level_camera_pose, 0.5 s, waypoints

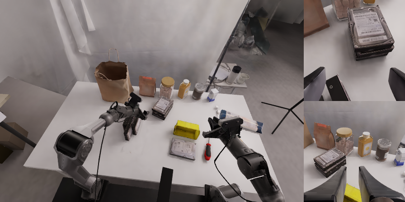R 282 545 347, -20 31 93, 98 0 21, 16. L -44 714 528, 51 63 58, 75 1 -67, 77. Camera 871, 1 77 64, 100 -2 0
R571636337480531593598500521016 L489678382551563558575501433077

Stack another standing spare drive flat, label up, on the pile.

R571636337479531593598500522016 L470683349521555581593513466064
